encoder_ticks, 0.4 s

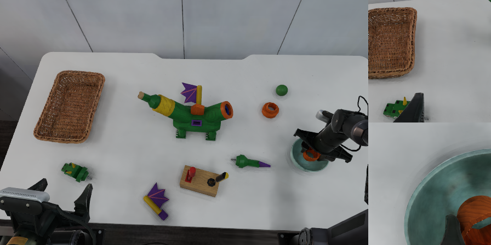R joints -16 101 -50 -4 42 19, 275 -393 67, 0 -1 -100, -53 -85 1, 46. L joints 2 1 -28 -8 62 9, 115 281 288, 86 -9 -51, -11 -99 -1, 99. Camera -3 -1 855, 44 3 -90, 1 -100 -3
1861,3192,1475,2006,2524,2261,46,2070,2061,1729,1955,2749,2147,99

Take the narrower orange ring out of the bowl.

1880,3125,1420,2020,2637,2213,0,2070,2061,1729,1955,2749,2147,99
